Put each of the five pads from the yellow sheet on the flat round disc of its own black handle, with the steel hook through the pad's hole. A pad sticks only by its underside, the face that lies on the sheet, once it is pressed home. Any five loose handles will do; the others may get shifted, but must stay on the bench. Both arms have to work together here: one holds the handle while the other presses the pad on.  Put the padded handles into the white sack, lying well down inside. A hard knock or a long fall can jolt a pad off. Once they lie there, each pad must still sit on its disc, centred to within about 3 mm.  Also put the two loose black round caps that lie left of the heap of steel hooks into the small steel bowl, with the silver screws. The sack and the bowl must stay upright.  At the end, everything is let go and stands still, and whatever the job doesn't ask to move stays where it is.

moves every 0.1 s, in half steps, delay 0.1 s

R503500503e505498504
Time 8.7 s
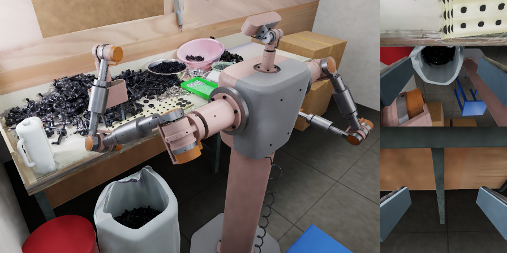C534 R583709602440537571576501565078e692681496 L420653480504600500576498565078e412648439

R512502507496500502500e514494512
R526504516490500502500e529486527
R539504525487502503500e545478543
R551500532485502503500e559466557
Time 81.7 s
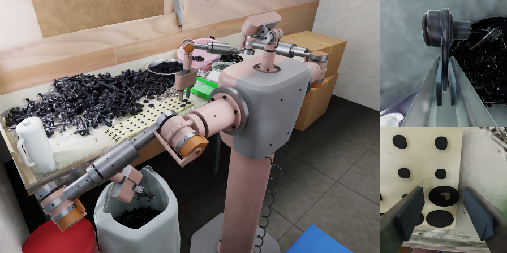C534 R490680580491599505568503573045e576612595 L444747460543587524454544423006e407641370

L488584498507542532495e524572515
L490580502508542531495e528570513
L489574504507540529495e529566512
L491568505507536529495e532562511
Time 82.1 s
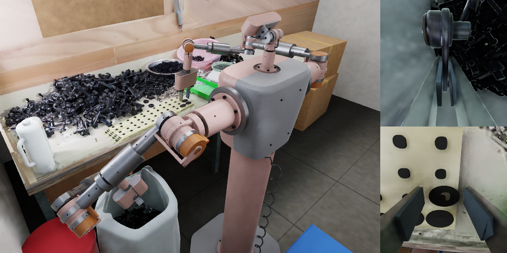C534 R490680580491599505568503573045e576612595 L441764460528594518423534445006e412655373

L491560508507534526495e535558508
L491554508505532525495e535556508
L492548509503528524495e535552508
L495542509503528524495e533546507
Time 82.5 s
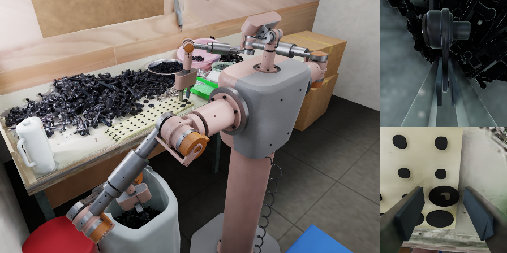C534 R490680580491599505568503573045e576612595 L438776462512598518406516471006e419667375

L495536509502524523495e532542506
L495530509502520520495e530536504
L498524509501518517495e527532505
L498518506500516513495e524526502
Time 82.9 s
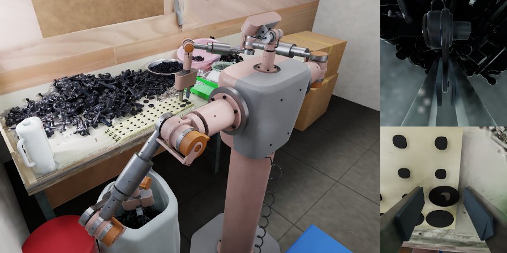C534 R490680580491599505568503573045e576612595 L437781464501598518401504485006e424674376

L499514504499512510495e519520503
L499510504501506508495e514514502
L500508500e508508499
L500504497e504504498
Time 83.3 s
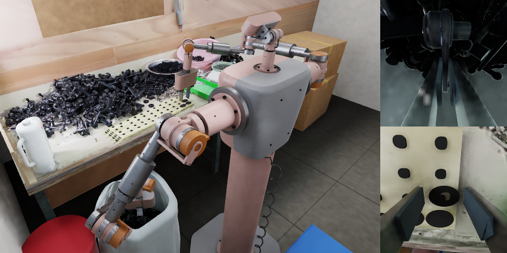C534 R490680580491599505568503573045e576612595 L437783465497598519400498491006e427677376

hold
hold
hold
hold
L500502500500500500516
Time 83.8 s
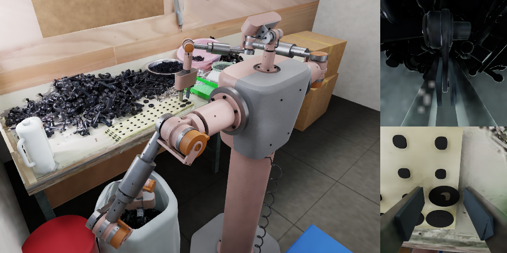C534 R490680580491599505568503573045e576612595 L437783465497598518400499491006e427677376

L500500500500500500516
L500500500500500500505
hold
hold
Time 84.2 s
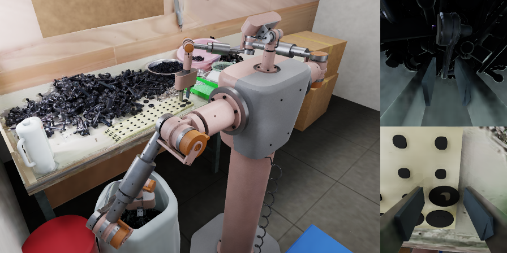C534 R490680580491599505568503573045e576612595 L437783465497598518400499490022e427676375

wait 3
L501466493
L502432488
L505412475488510495500
L507404464479518490500
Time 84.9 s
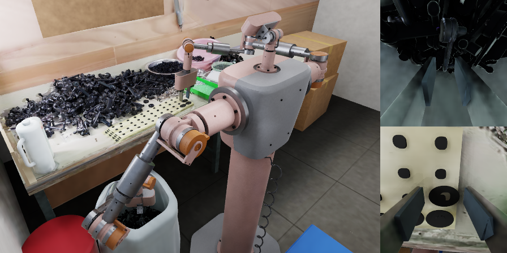C534 R490680580491599505568503573045e576612595 L439770460501599512400501495022e422670376

L505398463475518489500
L504398461472520490500
L507396464472522487525
L506396465472520487525
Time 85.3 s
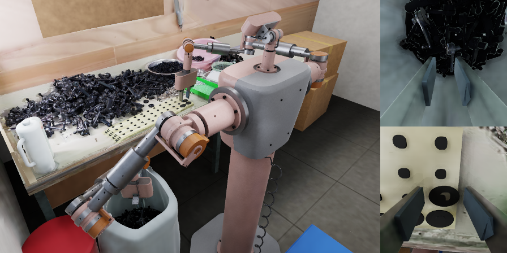C534 R490680580491599505568503573045e576612595 L440751452509599493401509508040e413661380

L509392474474520491506e469466547
L511388481475524492500e461450562
L515388492475524495500
L515388497476524498500e491498576
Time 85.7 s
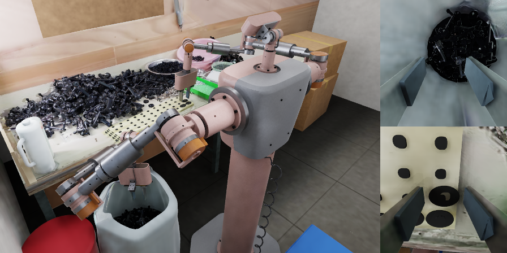C534 R490680580491599505568503573045e576612595 L442728446511595471404518521047e406653392

L522388508479526498500e507522582
L524388515481526497500
L524388515481524497500
L524388515481524497500e517510604
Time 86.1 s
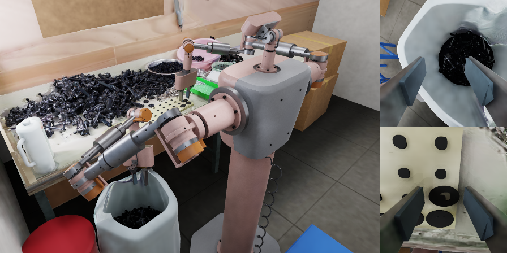C534 R490680580491599505568503573045e576612595 L447705448507589454409525534047e406653410

L524390515480526499500e528516607
L526390516481526497500
L524388515481526497500
L522388514480526499500e523464603
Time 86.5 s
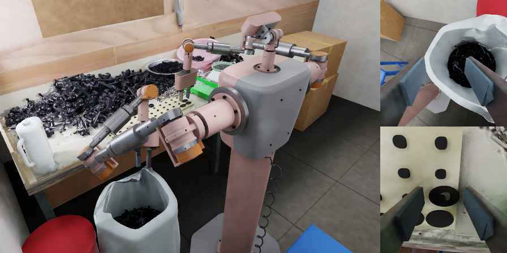C534 R490680580491599505568503573045e576612595 L452681450498580441417532546047e410650432

L521388512480526499500e527460598
L524390515481528497500
L522390514481526497500
L522388511480526499500
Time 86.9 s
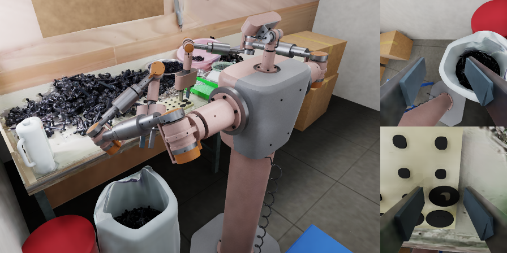C534 R490680580491599505568503573045e576612595 L456658452487571431427541555047e414639449

L512434507489514501500e523464548
L502482504e514504517
hold
hold
